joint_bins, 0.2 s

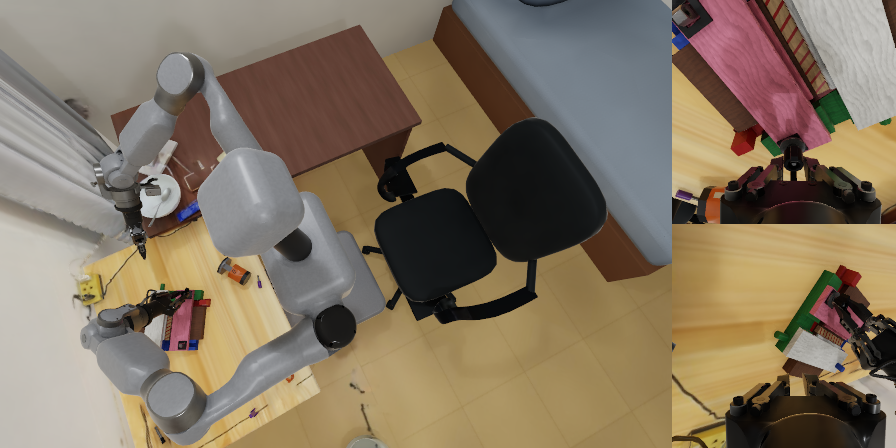R joints -80 -29 26 103 -54 34 26, 467 -269 131, 34 61 -72, -26 79 55, 14. L joints 135 87 -85 -68 123 13 -71, 412 -117 44, -41 -28 -87, 57 -82 -1, 21. Camera -7 210 1188, -13 -28 -95, -90 43 0

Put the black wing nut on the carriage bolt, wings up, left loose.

128 128 128 128 128 128 128 39 128 128 127 128 128 128 127 98
